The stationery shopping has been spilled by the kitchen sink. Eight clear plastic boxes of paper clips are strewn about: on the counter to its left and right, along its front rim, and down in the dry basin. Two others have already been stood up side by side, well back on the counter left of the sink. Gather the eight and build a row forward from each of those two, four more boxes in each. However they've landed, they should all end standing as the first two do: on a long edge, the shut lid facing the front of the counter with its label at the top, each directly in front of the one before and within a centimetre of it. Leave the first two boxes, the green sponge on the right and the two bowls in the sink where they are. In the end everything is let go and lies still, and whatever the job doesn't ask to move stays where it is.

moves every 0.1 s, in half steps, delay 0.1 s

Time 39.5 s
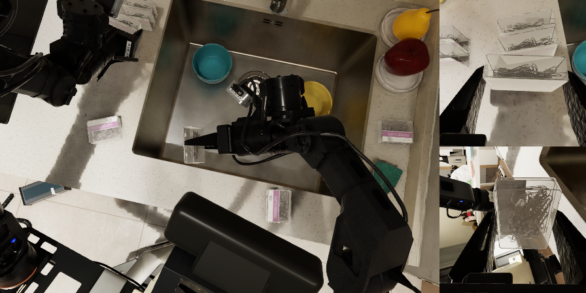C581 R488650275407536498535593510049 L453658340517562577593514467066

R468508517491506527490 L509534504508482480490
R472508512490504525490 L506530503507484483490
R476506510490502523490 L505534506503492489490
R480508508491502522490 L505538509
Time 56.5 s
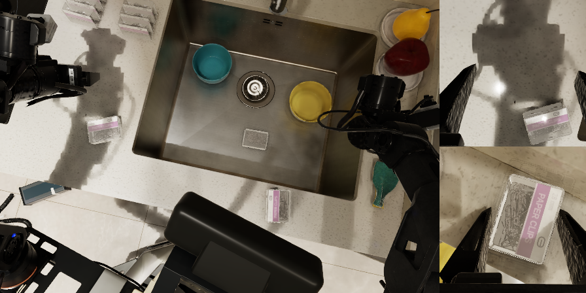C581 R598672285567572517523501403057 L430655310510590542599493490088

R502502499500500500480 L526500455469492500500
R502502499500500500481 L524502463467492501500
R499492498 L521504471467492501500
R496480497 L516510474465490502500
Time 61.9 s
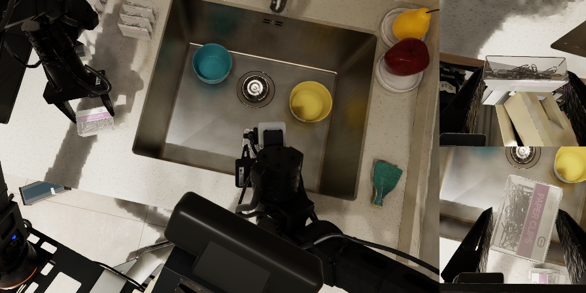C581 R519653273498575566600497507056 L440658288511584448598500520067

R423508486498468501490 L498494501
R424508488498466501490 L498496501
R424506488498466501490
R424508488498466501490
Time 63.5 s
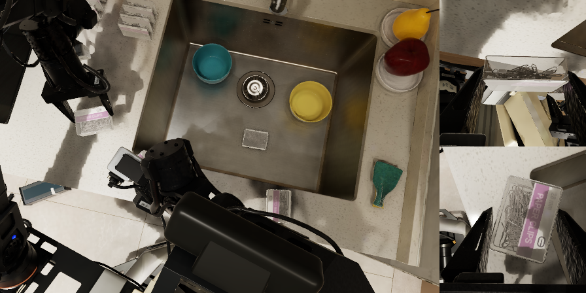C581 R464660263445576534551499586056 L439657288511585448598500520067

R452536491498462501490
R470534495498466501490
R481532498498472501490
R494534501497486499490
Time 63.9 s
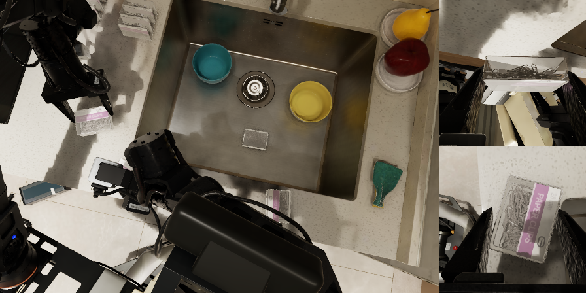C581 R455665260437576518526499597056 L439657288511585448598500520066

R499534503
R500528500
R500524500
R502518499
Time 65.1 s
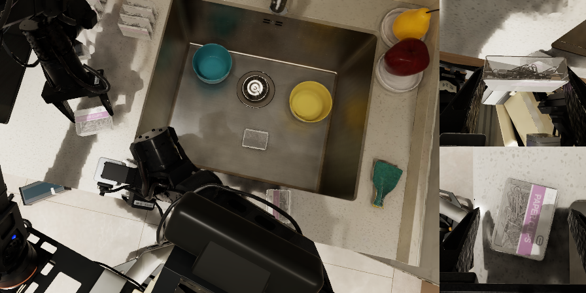C581 R454671261437576515523500597080 L439657288511585448598500520066

R504490498
R508478498
R514462497
R515452499
R513454500
R506470499
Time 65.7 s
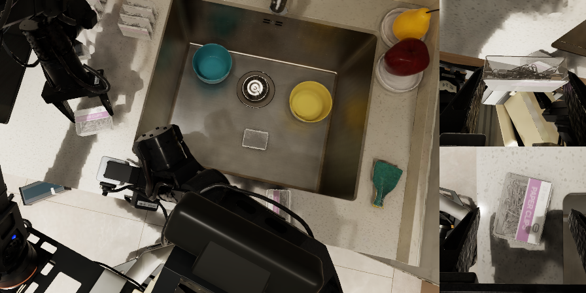C581 R458665261437576515523500597080 L439657288511585448598500520066

R504478495
R504478495
R504478495
R504476498
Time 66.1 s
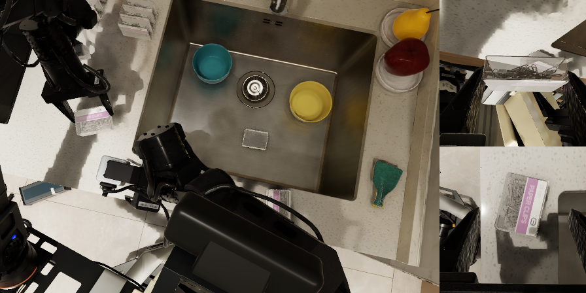C581 R459662260437576514523500597080 L439657288511585448598500520066

R504478498
R504478498
R505478497
R504484498
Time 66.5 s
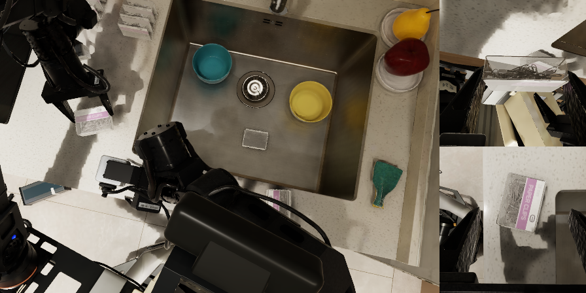C581 R460659260437576515523500597080 L439657288511585448598500520066

R502490499
R499496498
R498496496
R498496496
R498496496
hold
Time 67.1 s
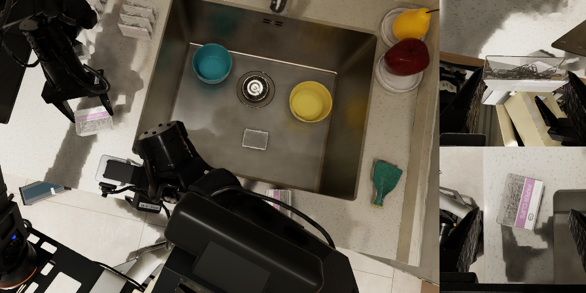C581 R460658260437576515523500597080 L439657288511585448598500520066

hold
hold
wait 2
R510498506496510497510 L502496508512502501490
R520496512492520497510 L505490513522504500490
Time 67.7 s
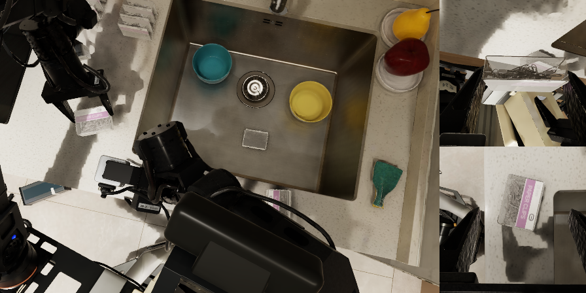C581 R460657260438577516526501597084 L439657289510586450598500519066

R537498524490526498505 L509486522533506499490
R552502536490528498500 L512484528538508499490
R563510544490528498500 L515484533541510497490
R566516545492528497500 L517486536541510497490
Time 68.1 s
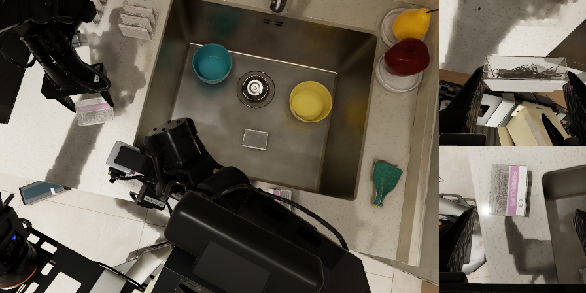C581 R468657265441578520542508590089 L441656295508596471599496514066

R564520541492526497500 L516490539541508497490
R561522540492526497500 L517494541541508497490
R561526540492526497500 L517496541539508498490
R561528540492526497500 L519496542539510498490
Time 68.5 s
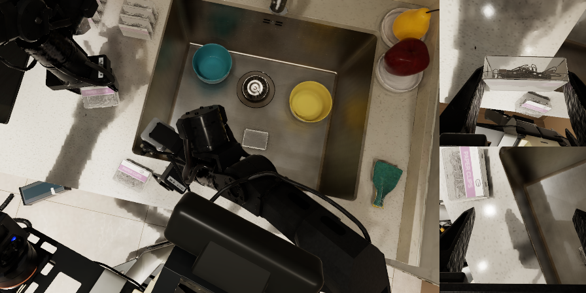C581 R479662272447581525558513580089 L443655304508600499600492506066

R560532539492526497500 L520500544539510498490
R558536538494524497500 L520502544539508498490
R557540536494522497500 L518504543539510498490
R555546532492522497500 L518506543539510498490
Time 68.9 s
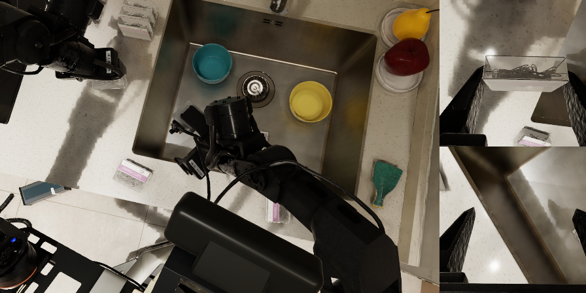C581 R491667279453583529571516569089 L446656314509596527600491498066

R553552529492522497500 L518508543538508499490
R551554525494522497500 L519510542538510499490
R549556522494520497500 L518514540538510499490
R550556519494518497500 L516520539536508500490
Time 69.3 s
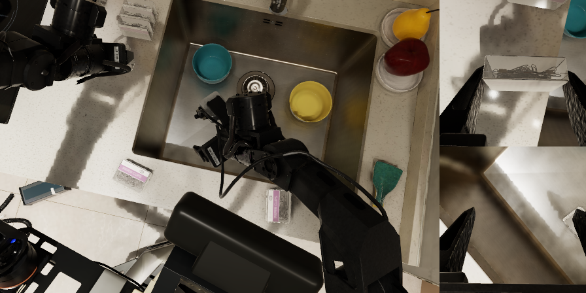C581 R499675284458585532579518558089 L449656323512586550599492490066

R551560516493520495500 L514526536534508500490
R550562515493520495500 L515530533532508501490
R547562512495520494500 L512534528530508502490
R548564511495522494500 L510536524528508501490
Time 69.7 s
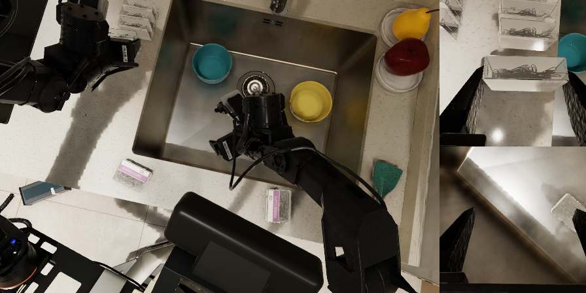C581 R508685287465588533587518546089 L452657332515569570598495483066

R547564507495524494500 L506538517523506501490
R547566503495524491500 L504538512521504502490
R540560499495524491500 L503540510510502502490
R533554499495526491500 L504544507
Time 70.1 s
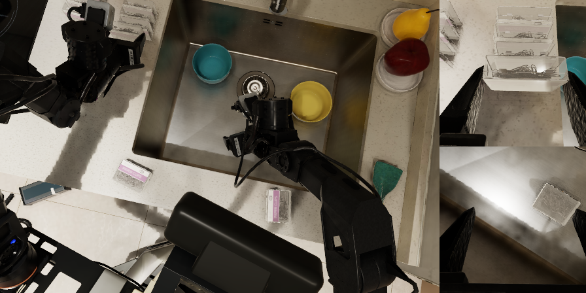C581 R517696289475590536594514530089 L453661337518555582598499479066

R527544500498526492500 L504534507
R521540498500524491500 L505522509
R518536495498522492500 L504514507
R516532496499522494500 L503510505
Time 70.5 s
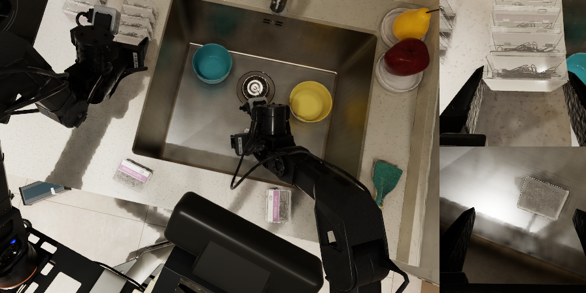C581 R522704289488591539599508510089 L454666338517556581598500479066

R512526498499520494500 L502506504500502500518
R510524497500520496500 L503502501500502500518
R508524498500520496500 L503502501500500500512
R511522499501522493500
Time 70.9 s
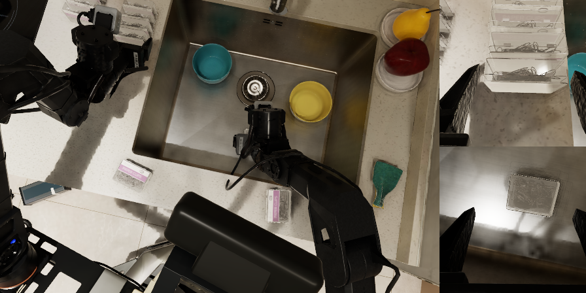C581 R525708288498592540600505494089 L454667338517556581598500479083

R508522498501522493500 L500494487
R503520501503520494500 L496486471
R498514501503510496500 L493472456
R497508499 L493462456
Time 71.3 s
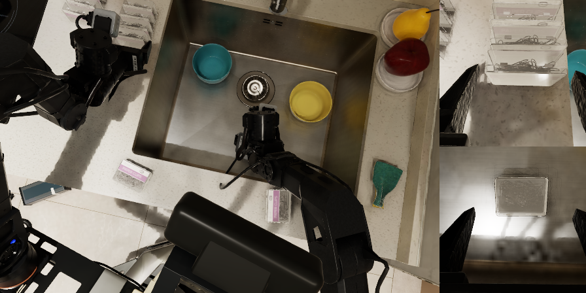C581 R527711288507591540598500481089 L453666335517557580598500479083

L494462463
L496464471
L497470477
L496474479
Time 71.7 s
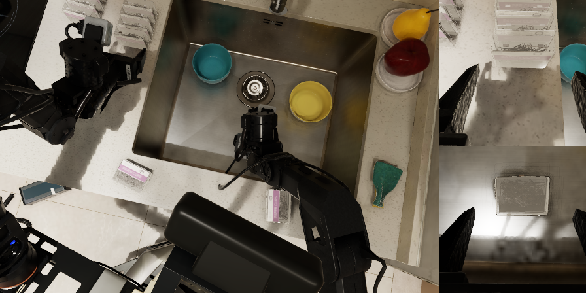C581 R527711288508591540598500481089 L452660329517556581598500479083

L497480481
L498484483
L497486486
L497488486
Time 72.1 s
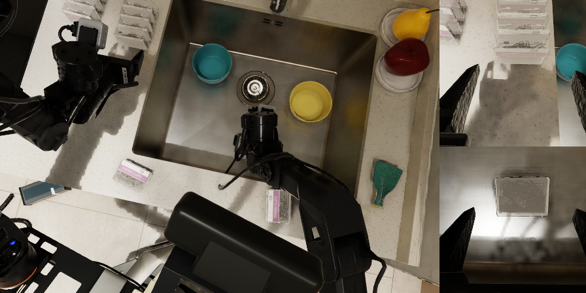C581 R527711288508591540598500481089 L451657326518556581598500479083

L497488486
L498490488
L498494492
L500498496
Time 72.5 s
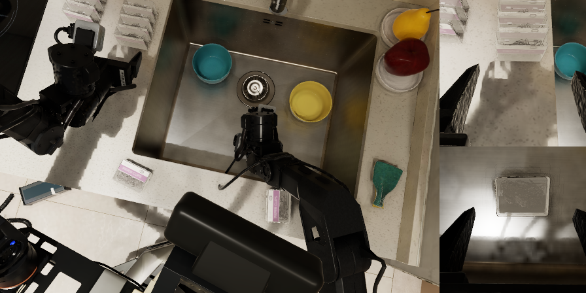C581 R527711288508591540598500481089 L451655324518555581598500479083

L500500496
L500500496
hold
hold
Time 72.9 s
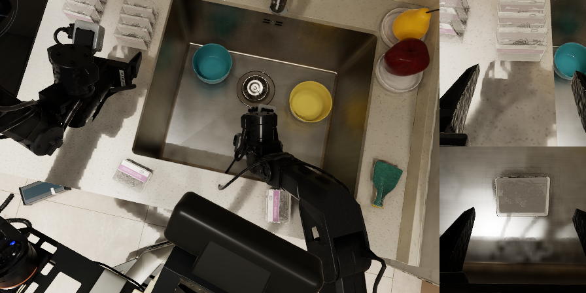C581 R527712288508591540598500481089 L451655324518556581598500479083

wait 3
R502518504 L501496488490502503506
R503538505500496500500 L502492479481502507506
R502556504 L509478469479504507500
R505564502 L513470460479504504500
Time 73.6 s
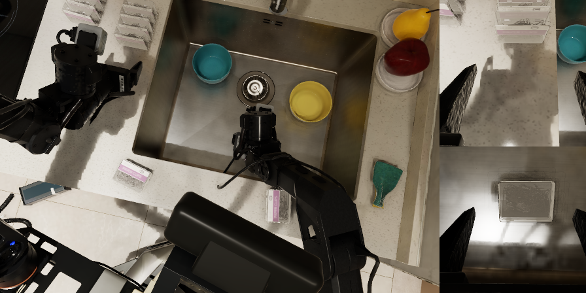C581 R526716290507591541598500482089 L451656318515567572597503477088

R506556503 L513474446478504505500
R504546503 L514478441478506505500
R501532502 L517484437479506502500
R501522502 L517488437479506502500
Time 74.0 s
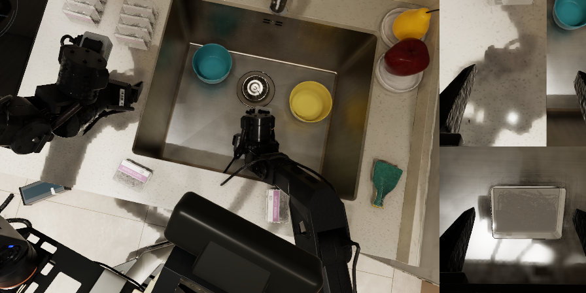C581 R527724291507591541598500482089 L452655307513579560597503475088

R502512499498498501466 L516494435479506504500
R502506499498500501466 L516496435479506504500
R504502498500500500479 L517500433478508505500
R502502499500500500489 L515500434478508505500
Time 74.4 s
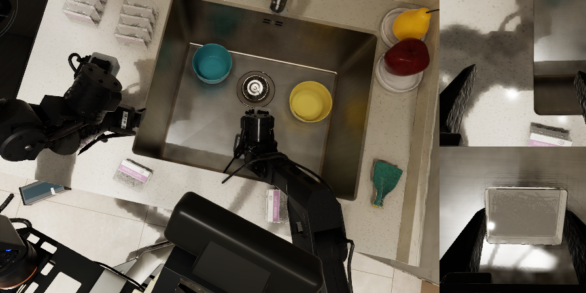C581 R527726291507591541598500483066 L454655292511589544596503471088

R502502499498500501490 L514502436474510507500
R502500499498500501490 L514502436473510509500
R502490499 L515504445470508511500
R503480496 L515510450467508510500
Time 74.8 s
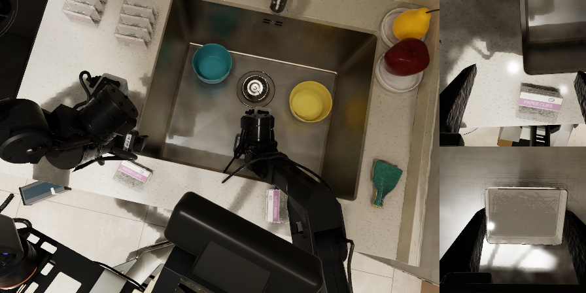C581 R527726291507591540599500483066 L455655279507596527594503466088

R500458496 L514510461468506512500
R498438501 L510510468467508515500
R499448507 L509508482480504508500
R495448507 L508508489484502508500
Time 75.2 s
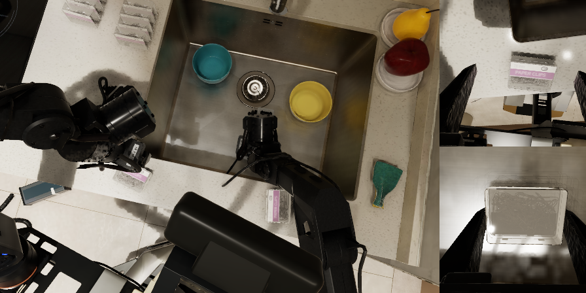C581 R528719290507592539598500483066 L457656272501600507592502462088

R496454500 L505506488481502507500
R495456498 L506508490483502506500
R496460502 L503508494488502506500
R497474504 L503508489480504508500
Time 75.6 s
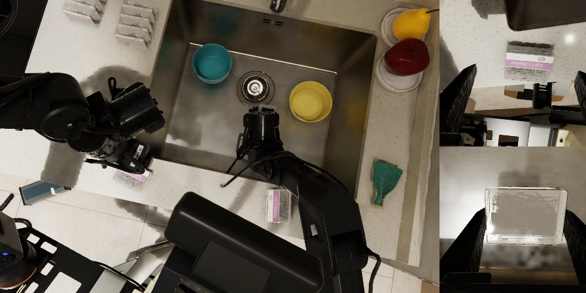C581 R528713289507592540598500483066 L457656270497600497592502461088

R496486502 L503508485472506512500
R496494502 L505508493480504510500
R496494502 L505512493481502507500
R495494503 L504510487475504508500
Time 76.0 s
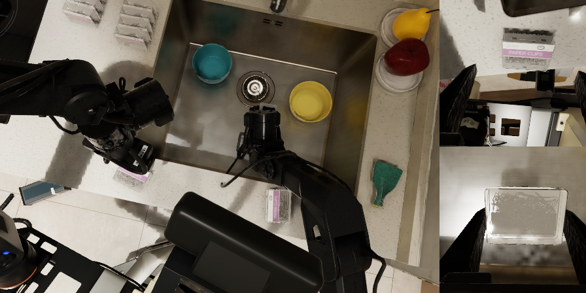C581 R528712289507592540598500482066 L457657268491598484591501458088

R496494502 L502510490478504509500
R496496502 L504512491479502511500
R499496503 L503512489476502510500
L504510495485502506500
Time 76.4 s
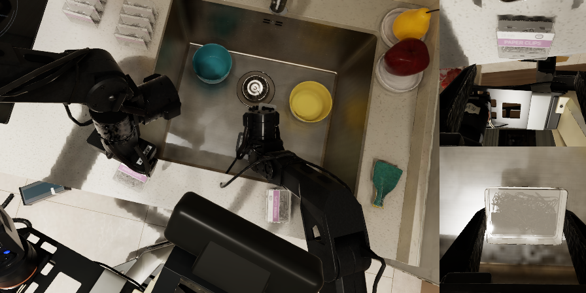C581 R527712289507592540598500483066 L457657265485593467590499456088

L503508501496502505500
L503504501
L503504501
L503504501
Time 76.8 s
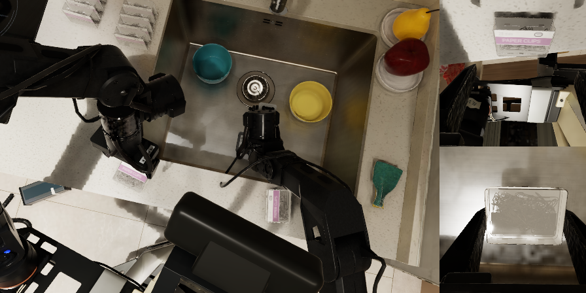C581 R527711289507591540598500483066 L457658264483592466589500455088

L503504501
hold
hold
hold
hold
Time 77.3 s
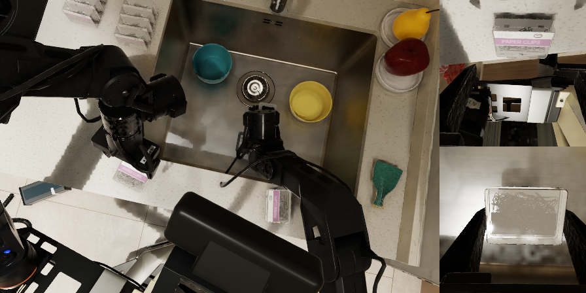C581 R527711289507591540598500483066 L458658264482592465589500455088

L499518498488498504500
L495536496478496509500
L491552491472496516500
L490558485471498517500
L492552484481498512500
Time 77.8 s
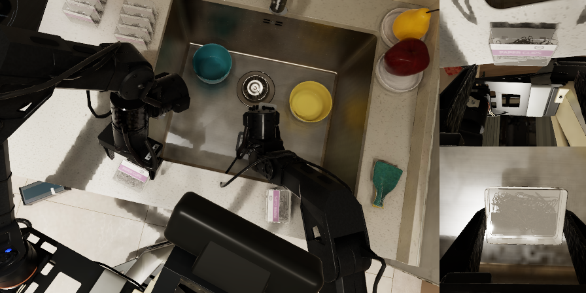C581 R527711289507591540598500483066 L457664264479586454590499456088

L491544487490498507500
L494528489
L494520492
L496512493498500501466
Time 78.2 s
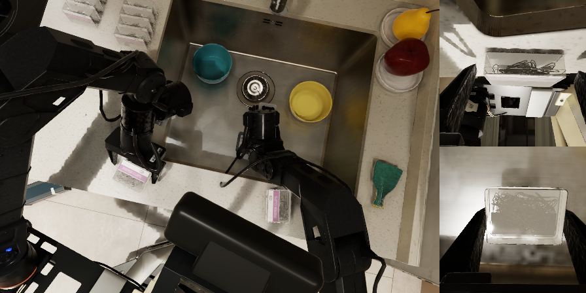C581 R527711289507591540598500483066 L456672262476582449590500457088

L497504495498500501466
L498500496500500500479
L498500496500500500489
L498500496500498500489
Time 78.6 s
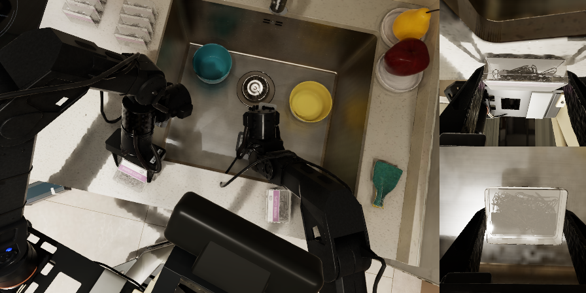C581 R527711289507591540598500483066 L456672262475582448590500457067

L499500498500498500489
L500490500
L501478502
L504458507
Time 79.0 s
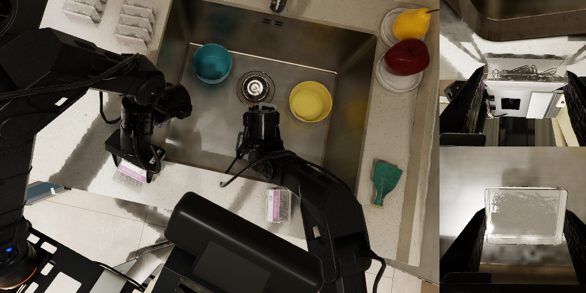C581 R527711289507591540598500483066 L456672261475582448590500457067

L507440510
L509430513
L508426512
L506452508
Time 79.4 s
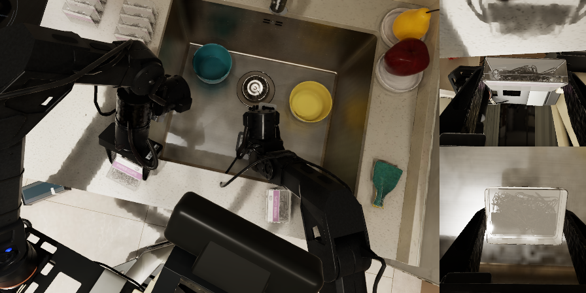C581 R527711289507591540598500483066 L456660263474581448590501457067

L506478503
L503492501
L502494499
L502496499
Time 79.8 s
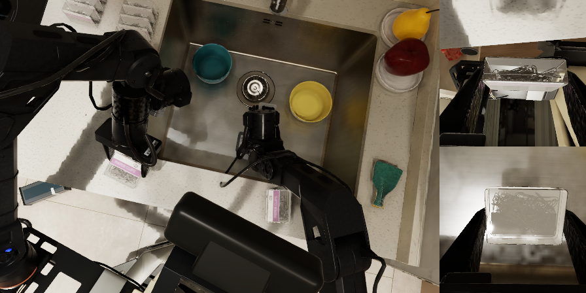C581 R527711289507591540598500483066 L457658264475582448590500457067

L502496499
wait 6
R496492500497504506490 L496494509509500495490
R490486498496508513490 L491490518520498492490
R483472502495510521490 L480484540531496486490
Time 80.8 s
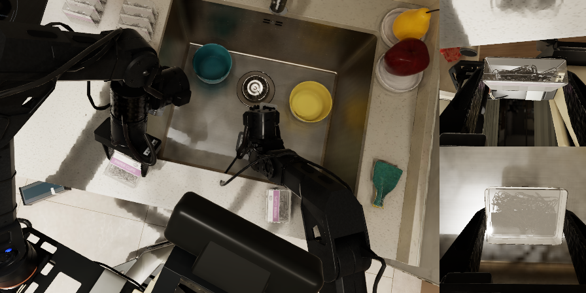C581 R527711288504593538598504479066 L457657265478585453591500458067

R476462501493512526490 L471478553536496483490
R468452503493514526490 L466480565537494485490
R462446504493514526490 L465482568536494486490
R454444503494512528490 L463488568534494487490
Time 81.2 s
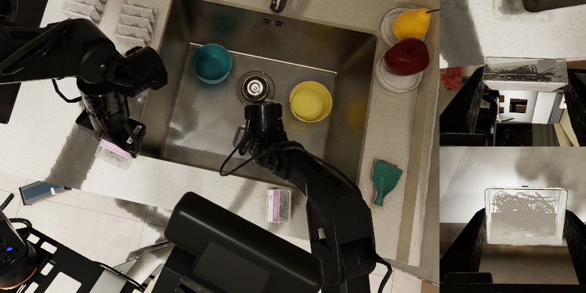C581 R521703288491594532593520468066 L452654276488596473591500460067

R452446502492512529490 L463492568535494489490
R454450501492514529490 L462496569533494490490
R452452502491514527490 L462498569533494490490
R453456500491512527490 L461498568531494491490
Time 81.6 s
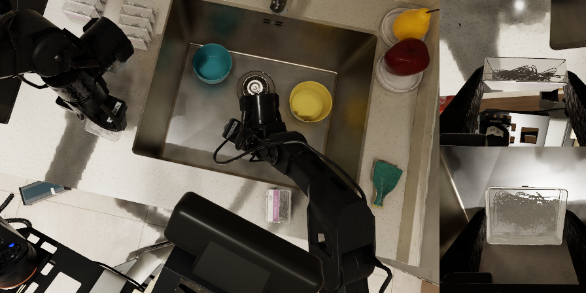C581 R511693288475593528583536457066 L445654290497600495593501462067

R449456502494512528490 L461500565531494491490
R450462499491512527490 L462502567531494491490
R448458500491512527490 L462502567529494492490
R445458503491512527490 L461504565530494493490
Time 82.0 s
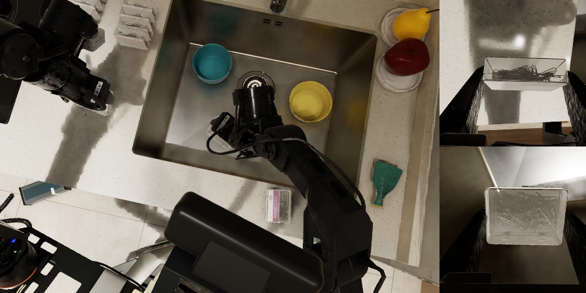C581 R501684288460588526570548447066 L439654303504599515594501465067

R444460500491512527490 L461506565530494493490
R441462499491514527490 L461506565528496492490
R442462496491514527490 L461506565528496492490
R443460498492512529490 L460512566529494494490
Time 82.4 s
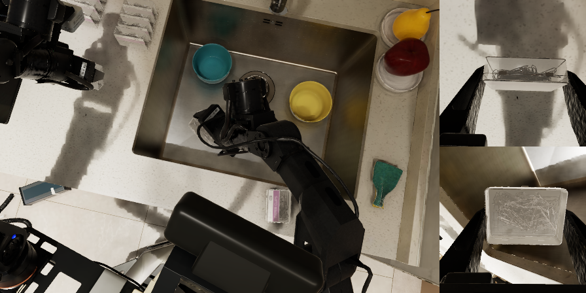C581 R491677288448581526555555438066 L434654315510594533594502467067

R445460499492512529490 L461518563526494493490
R454462501491512527490 L462524562528496492490
R456462502491512527490 L461526563528496492490
R461470502490510528490 L462532558528496492490
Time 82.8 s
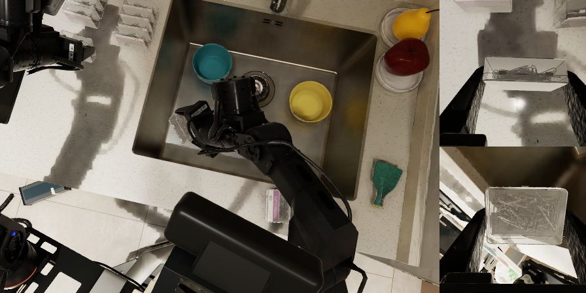C581 R480668288434570526535560428066 L428655330516582555595502469067

R464474500489510526490 L464534557527494491490
R471482501488510524490 L471540549524496490490
R473484500489510526490 L475542542523496493490
R479488499488510524490 L481542528520496492490
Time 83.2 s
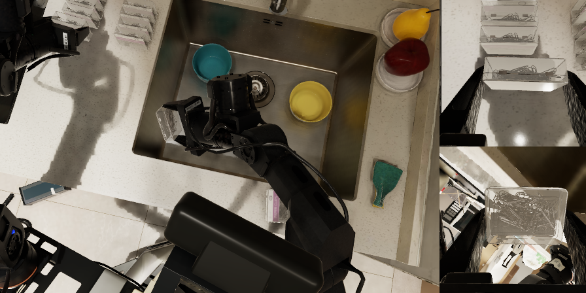C581 R474663289424560527519559422066 L425657340521568570596501471067

R484486499489508522490 L485540519520496492490
R488486502489508522490 L490542512509498495490
R488488504489508522490 L493546508
R489492501487508523490 L496534509
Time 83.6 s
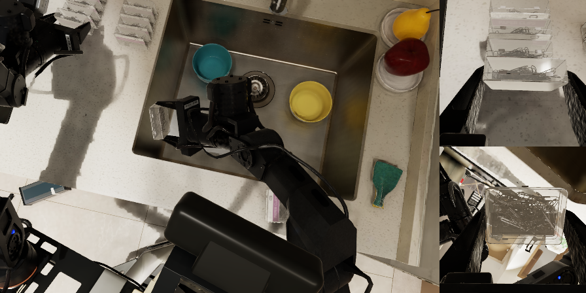C581 R470660289416548527503553415066 L423664344523559577596499472067

R489494501487510523490 L498522510
R492494502487510523490 L497512508
R492492502487510523490 L497510506
R495494503489508522490 L497506504501498502518
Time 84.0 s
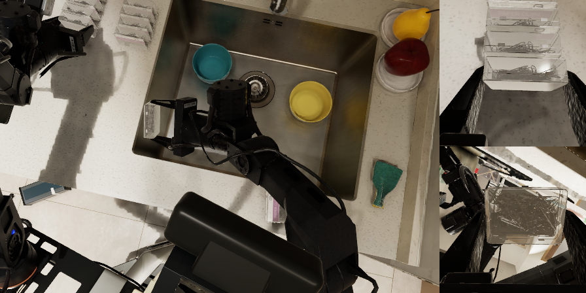C581 R467658289411536529488543411066 L423667346523560577596499472067

R496494502491506518490 L496504502501498502518
R501500502496504509490 L496502502501498502512
L496502502
L494494488
